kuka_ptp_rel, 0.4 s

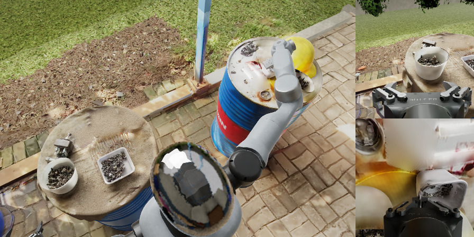R joints -155 -20 87 28 -6 21 -49, 375 -936 41, 11 -45 -89, 96 -17 20, 5. L joints 142 -53 -114 -121 -52 36 51, 297 481 193, 77 -26 -59, -33 -94 -1, 102. Camera -81 80 1117, 42 -28 -87, -55 -83 0

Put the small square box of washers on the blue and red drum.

R: GRIP(0.0)
